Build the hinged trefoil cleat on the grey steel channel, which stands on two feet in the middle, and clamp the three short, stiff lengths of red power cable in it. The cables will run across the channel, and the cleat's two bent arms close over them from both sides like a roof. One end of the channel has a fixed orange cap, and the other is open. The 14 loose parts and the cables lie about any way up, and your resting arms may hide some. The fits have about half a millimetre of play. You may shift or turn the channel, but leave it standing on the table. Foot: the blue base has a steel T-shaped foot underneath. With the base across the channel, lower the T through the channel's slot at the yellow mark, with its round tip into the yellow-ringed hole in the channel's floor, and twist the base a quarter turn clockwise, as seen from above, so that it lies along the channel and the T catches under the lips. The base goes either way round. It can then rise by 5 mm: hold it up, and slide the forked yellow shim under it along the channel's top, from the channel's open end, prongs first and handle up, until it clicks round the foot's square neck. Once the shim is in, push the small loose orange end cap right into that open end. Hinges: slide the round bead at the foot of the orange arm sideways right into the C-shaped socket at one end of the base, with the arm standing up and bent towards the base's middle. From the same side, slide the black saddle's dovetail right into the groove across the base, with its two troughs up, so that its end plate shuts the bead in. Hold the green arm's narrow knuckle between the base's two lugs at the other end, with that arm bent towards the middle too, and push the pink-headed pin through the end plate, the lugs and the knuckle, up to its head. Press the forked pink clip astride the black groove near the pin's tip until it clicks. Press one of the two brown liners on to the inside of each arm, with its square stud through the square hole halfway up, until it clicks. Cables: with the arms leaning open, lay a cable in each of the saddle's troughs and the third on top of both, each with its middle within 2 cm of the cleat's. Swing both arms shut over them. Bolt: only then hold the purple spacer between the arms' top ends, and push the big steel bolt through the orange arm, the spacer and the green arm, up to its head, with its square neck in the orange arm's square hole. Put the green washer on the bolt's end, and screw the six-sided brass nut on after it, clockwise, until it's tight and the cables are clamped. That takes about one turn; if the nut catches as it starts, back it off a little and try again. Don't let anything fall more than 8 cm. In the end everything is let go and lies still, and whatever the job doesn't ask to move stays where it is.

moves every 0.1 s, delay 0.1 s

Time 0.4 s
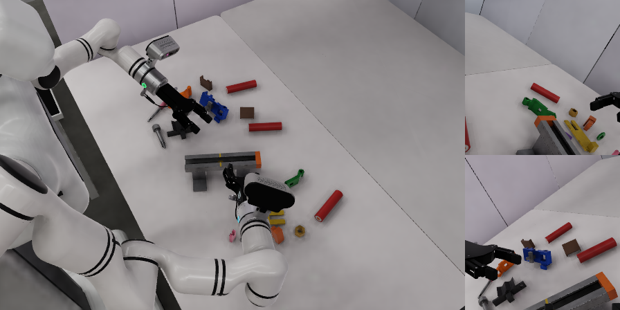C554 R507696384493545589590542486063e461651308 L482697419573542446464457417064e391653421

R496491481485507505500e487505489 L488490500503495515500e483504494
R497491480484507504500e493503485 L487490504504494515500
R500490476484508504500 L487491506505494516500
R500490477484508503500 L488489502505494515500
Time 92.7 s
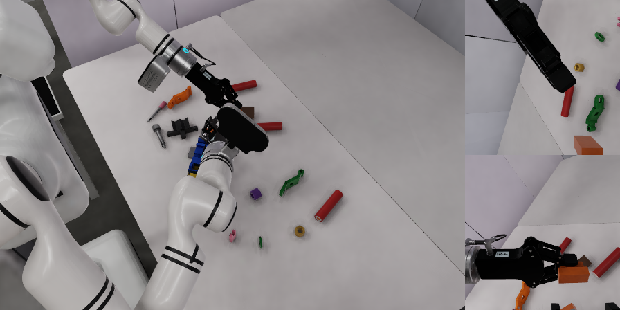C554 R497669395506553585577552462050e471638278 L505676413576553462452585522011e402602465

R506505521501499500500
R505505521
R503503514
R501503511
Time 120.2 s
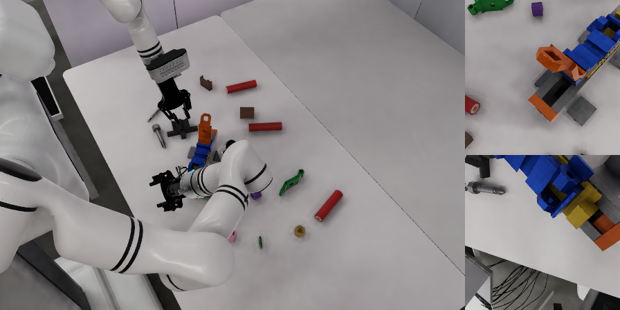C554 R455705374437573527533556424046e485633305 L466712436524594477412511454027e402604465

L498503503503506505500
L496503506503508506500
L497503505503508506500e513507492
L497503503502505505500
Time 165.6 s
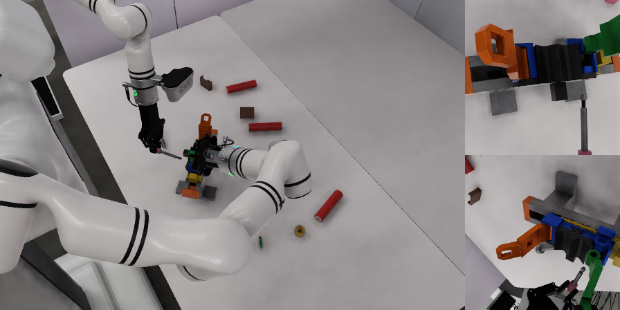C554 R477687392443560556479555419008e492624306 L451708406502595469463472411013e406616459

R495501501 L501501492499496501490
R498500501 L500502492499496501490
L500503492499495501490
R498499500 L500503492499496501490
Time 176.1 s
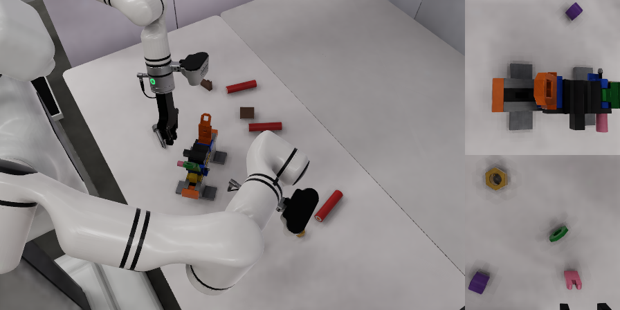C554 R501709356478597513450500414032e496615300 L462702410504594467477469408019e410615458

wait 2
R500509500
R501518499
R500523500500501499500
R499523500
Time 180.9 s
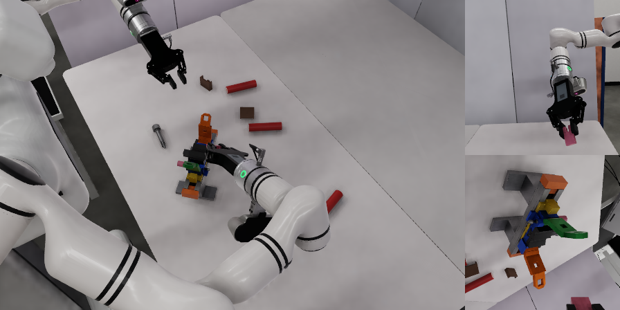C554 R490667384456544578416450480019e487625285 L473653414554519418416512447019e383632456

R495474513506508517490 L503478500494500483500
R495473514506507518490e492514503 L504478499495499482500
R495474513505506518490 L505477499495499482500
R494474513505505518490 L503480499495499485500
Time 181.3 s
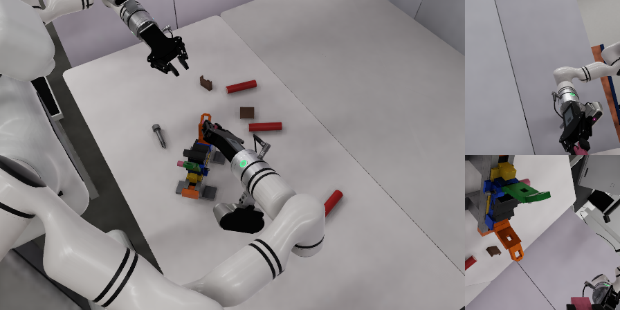C554 R489657389455528585427434484019e485628286 L474645415557501418421528445019e385636453

R495473513505505518490 L503483498496499488500
R496472514506505519490 L502490498498500493500
R496474513506504518490 L501497498
R498485508503502511490 L500499498
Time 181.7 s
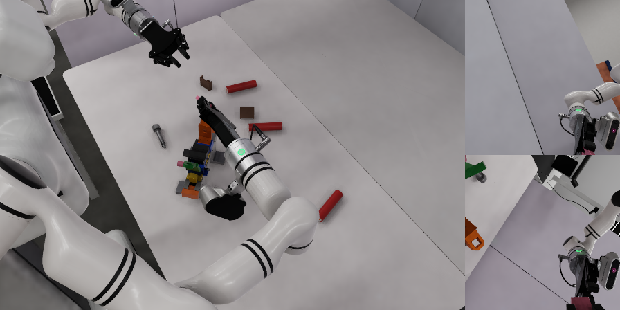C554 R486645396456508589449416482019e483632288 L475640415558490419427537443019e387637451

R499487506503502509490 L500499498
R499484507503502510490 L500499498
R498485507503501510490 L500499498
R499489505503501507490e495508506
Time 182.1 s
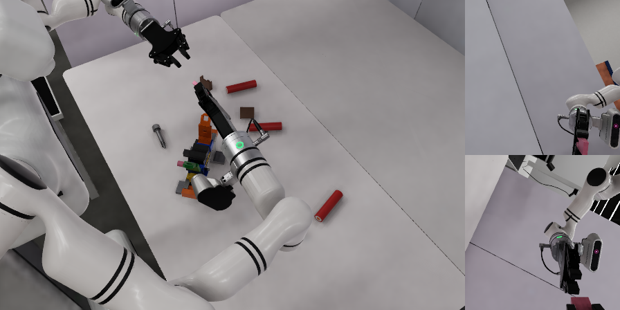C554 R485640398457500590459411480019e481634289 L475640415558490419427537443019e387637451

R500491504502501506490
R498493503502500506490
R499493503502501505490
R500492503501501505490
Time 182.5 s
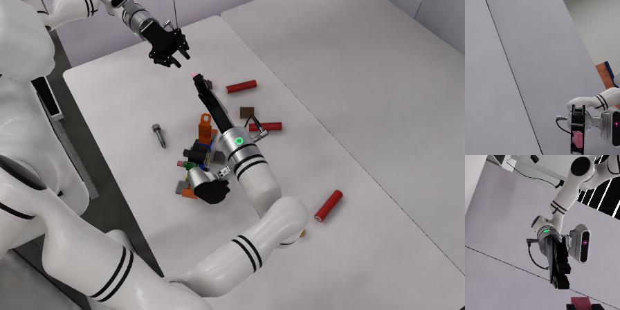C554 R484637400458494590466409478019e480636291 L475639415558489419426537443019e387637451

R501492503502501505490
R500494503502500504490
R500497502
R500497500
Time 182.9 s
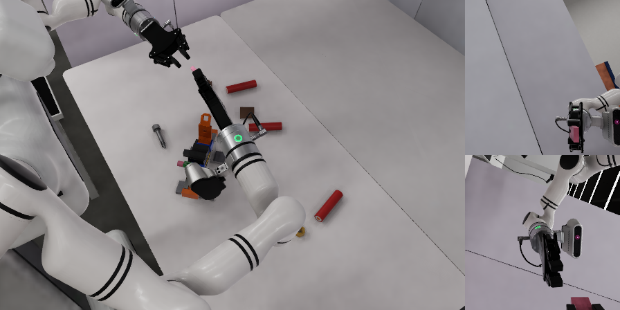C554 R484634401459490590472407476019e479637292 L475639415558489419426537443019e387637451

R501498500
hold
hold
hold
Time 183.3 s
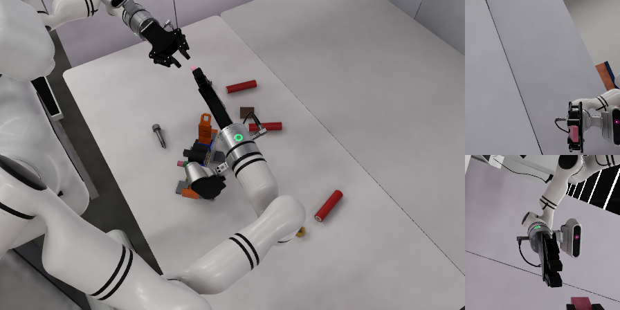C554 R484634401458489590472407476020e479637292 L475639415558489419426537443019e387638451

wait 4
L503496492
L507491485
L509492481
L509494483
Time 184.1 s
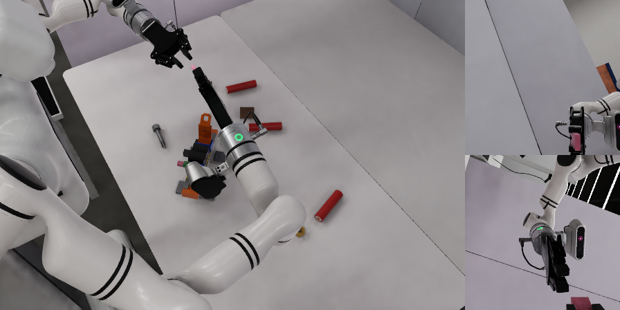C554 R484634401458489590472407476020e479637292 L478636410558489419427537443019e387639450

L507496488
L506498490
L506500490
L505500491
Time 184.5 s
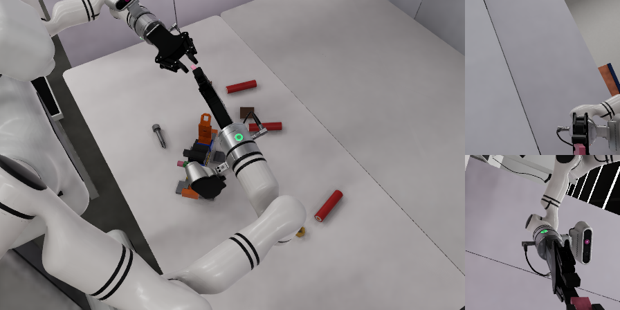C554 R484634401458489590472407476020e479637292 L480635406558489419427537443019e387640448

L505500493
L504499493499500500493
L504499493499500500493
L504500494
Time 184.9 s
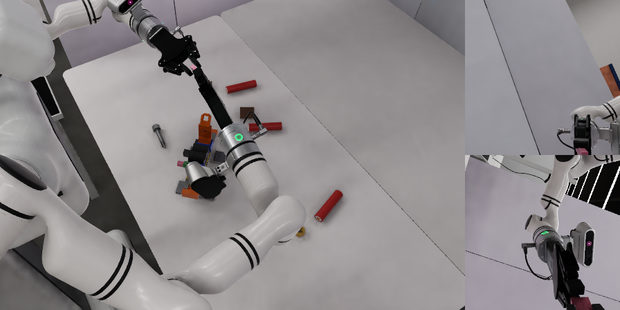C554 R484634401458489590472407476020e479637292 L483635403558488419427536442013e388641447

L503500495500500500495
L502500496
L501500498500500501490
L500500499500500501493
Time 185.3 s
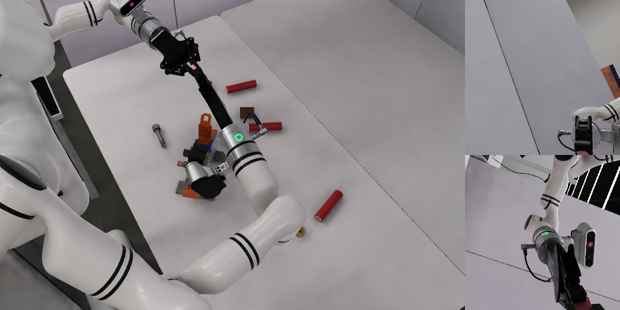C554 R485634401459489590472407476020e479637292 L483634402558488419427536442007e388642446

L500501499501500500494
L500501499501500500494
L500501499501500500494
hold
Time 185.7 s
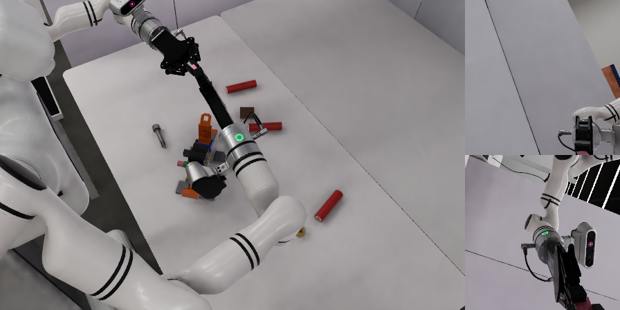C554 R485634401459489590472407476020e479637292 L484634402558488419427536442006e388642446

hold
hold
R499500500500500500514
R499500500500500500508
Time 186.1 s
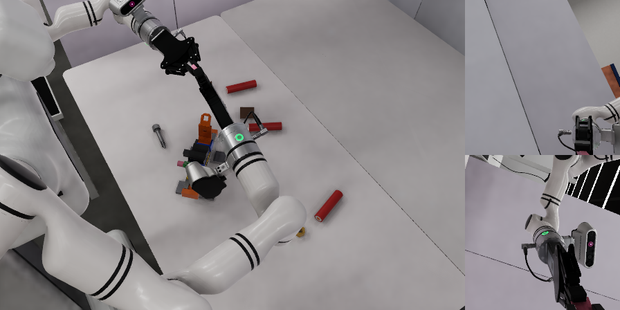C554 R484634401458489590472407476022e479637292 L484635401558489419427537442006e388642446

R500500499500500500505
R501501499
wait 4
R502500497
R503501493
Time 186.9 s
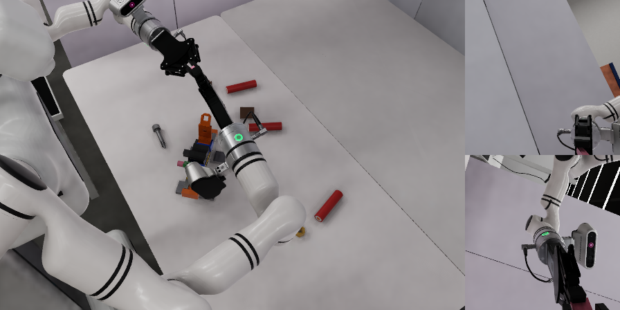C554 R484634401458489590472407476028e479637291 L484635401558489419427537443006e388641446

R507501485 L500504500502500501495
R511502479 L500508499505500502495
R513508480498503501500 L500516497511501504495
R513513482497506502500 L500523497515501506495
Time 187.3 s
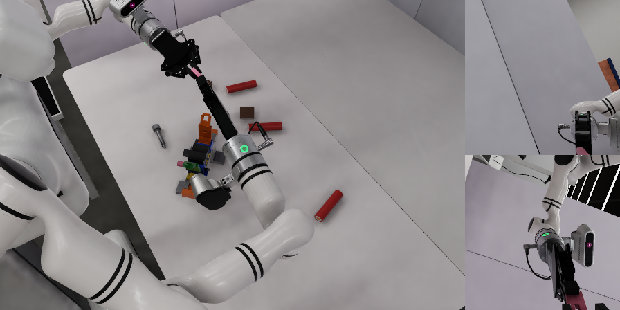C554 R487635395459489591472407476028e479637289 L484637401558494419426538445006e388641447

R513524489496510504500 L500524497517501506495
R514532497494514506500 L500525497518501506495
R507523500496509505500 L500516499512500503494
R507522499497509505500 L500515499512501503494
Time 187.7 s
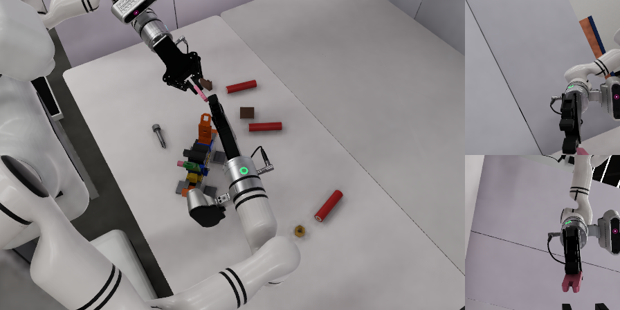C554 R492644391472493596475404486028e472639283 L484646399556517419422543455007e387637452

R511529501495513506500 L500522498515501506494
R507526500495510505500 L500516498512501504494
R507524500497511505500e474513500 L500516499512502503494
R510530501496514506500e468516502 L500522498515503505494
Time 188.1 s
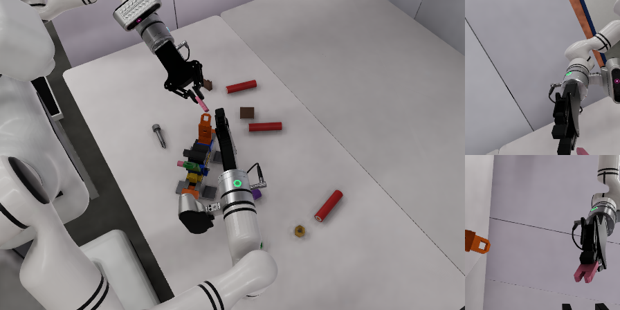C554 R496656391489498599481402496028e463644280 L484654398553536423418545464007e388632456

R507525500497510506500 L501515498512502504494
R508523500498511506500 L501514498512502504494
R511530501497514507500 L500521498515503505494
R507525500497510505500 L500515499512503503494e513493501
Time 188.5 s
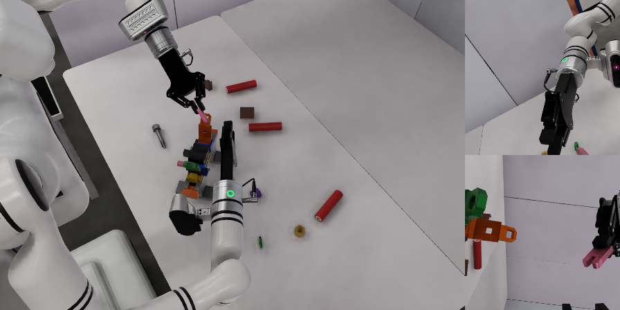C554 R500668391507503600490401504028e452648281 L484663397547555431413544476007e393627458

R508523500498511505500 L501515499512503504494
R510530501498514506500 L500522496515503506494
R506523501498510505500 L500514496511503504494
R506519501499509505500 L501515498512504504494
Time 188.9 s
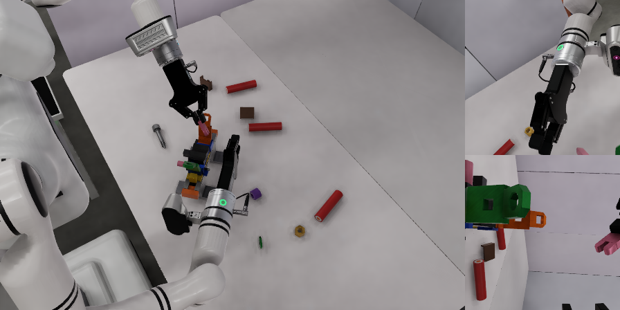C554 R503678392522508597497400508028e443651284 L484669396541568439410542486007e401623458

R508522500499511505500 L500524498516504507494
R504516500499507503500 L501525497518505508494
R500504501 L501524496517506508494
Re505498494 L501523495517507508494
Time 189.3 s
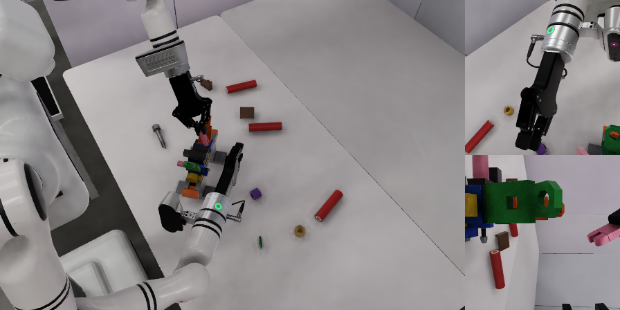C554 R505684391531510595502400509028e439653287 L484678395530583453406534498006e411617455

Re506497492 L501524495517506508494
R503500499 L502524494517506508494
R502499500 L501523494516506509494
L500513494509504506494
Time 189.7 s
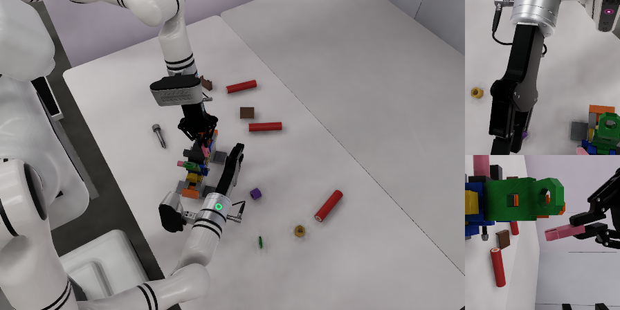C554 R506684391531510595502401510028e440652286 L484690394514596476403518514006e426612443

L500511495507504505494
L499515499509503506494
Re506497493 L499513496509504505494
Re506497493 L499510496507503504494
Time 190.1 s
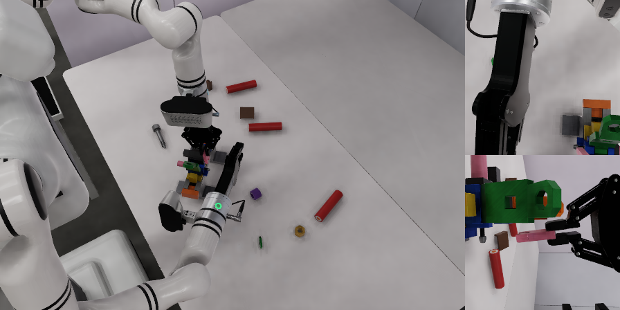C554 R505684392531509595502400509028e441652285 L484695393506599486402509520007e434610433

R502500498 L500508498505502503494
L499508499504502503494
L499508500505502503494
L499508499505502503494
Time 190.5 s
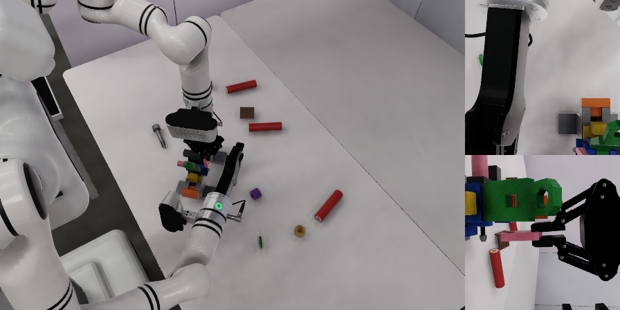C554 R506683391531509595502400509028e442652284 L484698393502600493403504523007e437609424

L499507498505502503494
L498505499503501503494
Re505498496 L499502499
Re504498496
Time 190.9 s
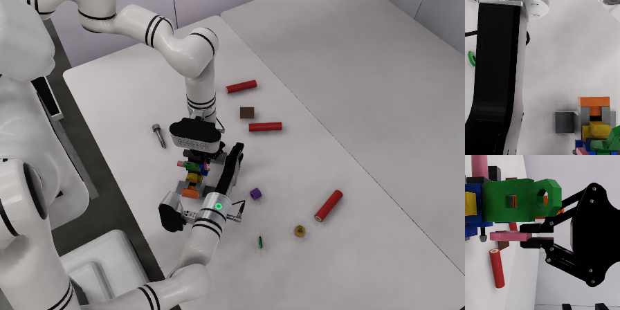C554 R505684392531510595502400509028e442651284 L485700392499600497403500524007e439609418

hold
hold
hold
hold
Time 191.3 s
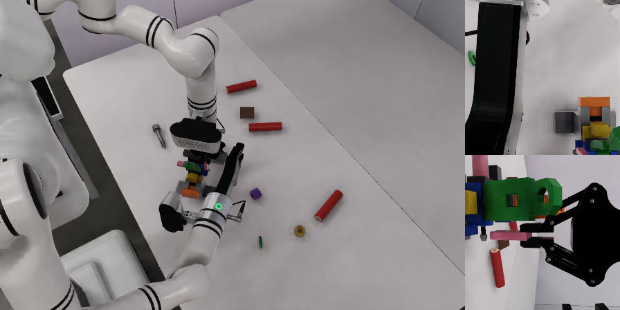C554 R506684391531510595502400509028e443651283 L484700392499600497403499524007e439608418

hold
hold
hold
L499502500
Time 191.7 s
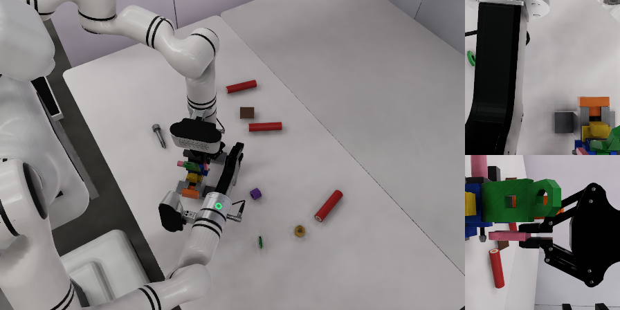C554 R505684391531510595502400509028e443651283 L484700392499600497403499524007e439609418

L499503500500501500494
L498503500
L499503500
L499503501
L498503501
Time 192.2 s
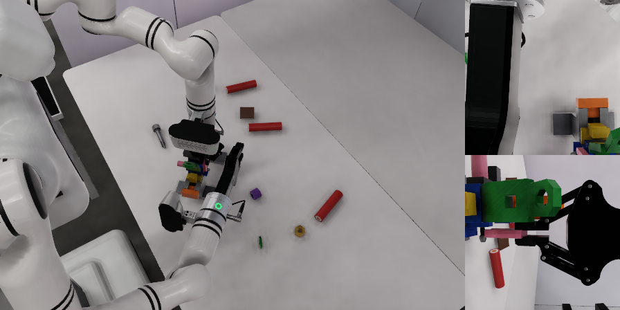C554 R505684391531510595502400509028e443651283 L484701392498600497403499525007e439609418

L499504501
L500504502
L500505502
L500506501
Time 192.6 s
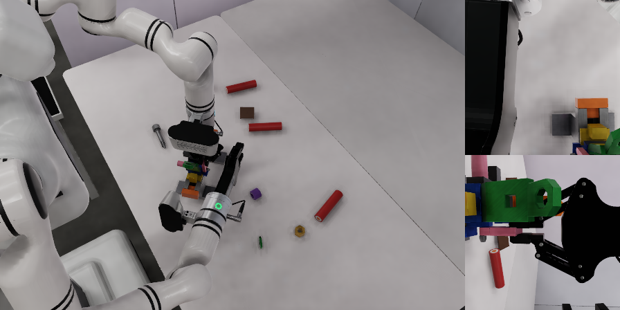C554 R505684391531510595502400509028e443651283 L483702393498600497403499525007e438610418

L500504501
hold
hold
hold
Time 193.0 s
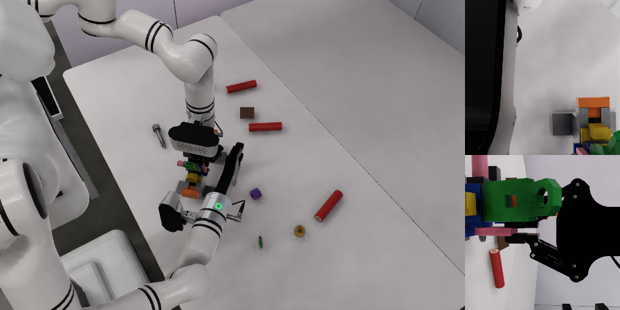C554 R505684391531510595502400509028e443651283 L483703393499600497403499525007e438611418

L500503500499501500494
L500504500499502499494
L500504500
L500504501
L500502501
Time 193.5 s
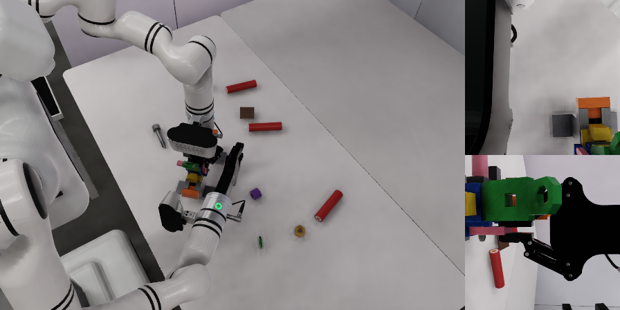C554 R505684391531510595502400509028e443651283 L483705393499600496404500527007e438611419

hold
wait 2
L500501500500500500514
L500501500500500500506
hold
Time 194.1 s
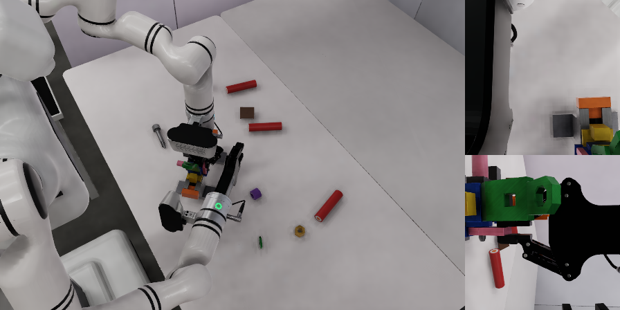C554 R505684391531510595502400509028e443651283 L483705393499600496404500527014e438612419

hold
hold
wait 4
L500497500
L500494501
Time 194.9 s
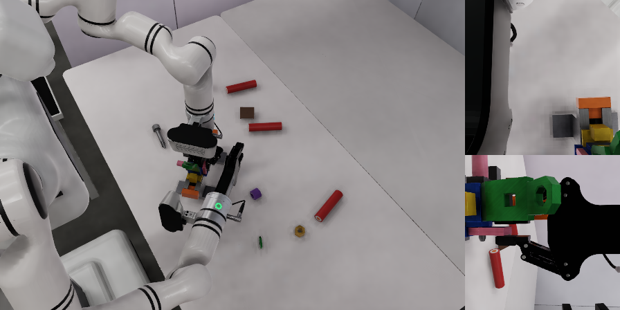C554 R505684391531510595502400509028e443651283 L483705393499600496404500527012e438611419

L500485502
L501478502
L502471510501501499500
L501466518502502498500
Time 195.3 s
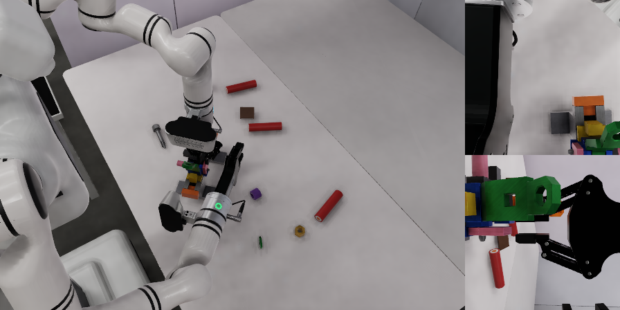C554 R505684391531510595502400509028e443651283 L483698394499600497404500528012e438608423

L500471527503503497540
L500478533504504496540
L499482534505504496529
L499486535505504496510
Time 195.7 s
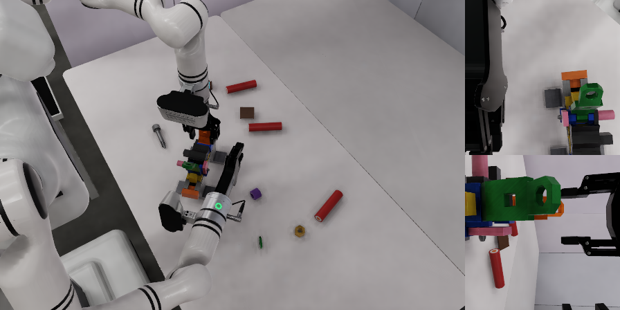C554 R505684391531510595502400509028e443651283 L483688403503600501406503534048e436604432

L498489537505504496500
L497490539505504496500
L498493539505504497500
L498496540506504497500
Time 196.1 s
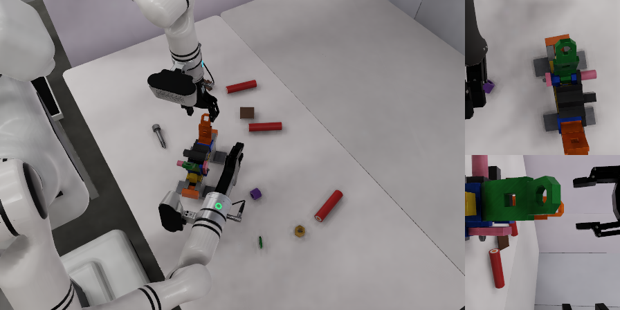C554 R505684391531510595502400509028e443651283 L482684420510599508409505542054e430601443

L498497539506504496500
L497499538505505496500
L497502539506505496500
L497503539506504496500
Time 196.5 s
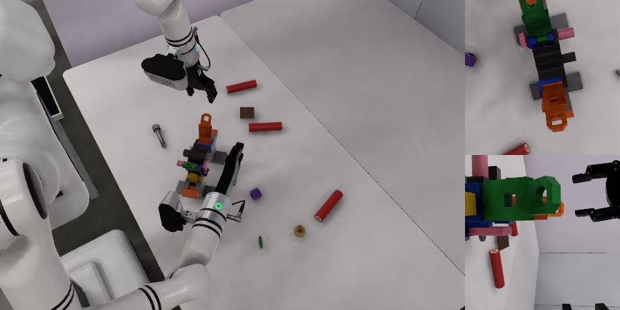C554 R505684391531510595502400509028e443651283 L481684433515598514413507548054e425600450

L497505538505504497500
L497506538506504497500
L497507538506504497500
L497509536506504497500e481510512
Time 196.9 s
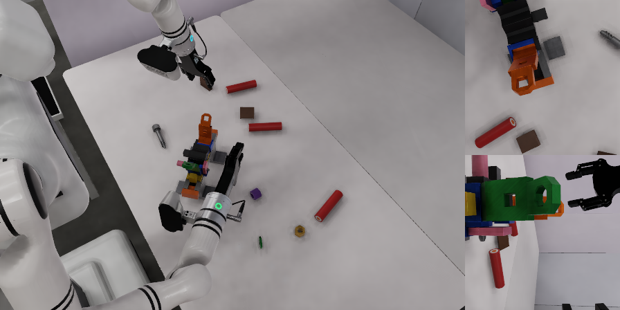C554 R505684391531510595502400509028e443651283 L480687450522595522418506556054e417602457

L496512536506503497500e481512511
L495514534505504498500
L496515534505504498500
L497516534505503497500
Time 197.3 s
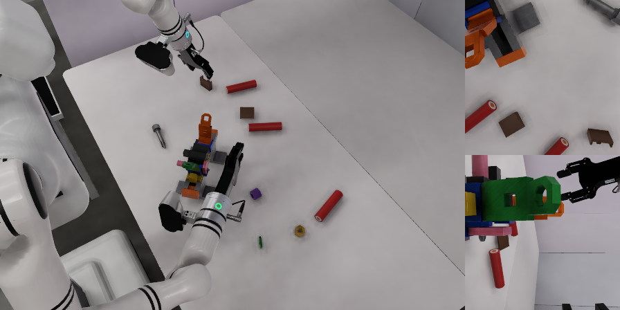C554 R505684391531510595502400509028e443651283 L480692464527592528422505562054e410606461

L496518533505503498500
L496520531505503498500
L497520526505502498500
L496518520503502499500
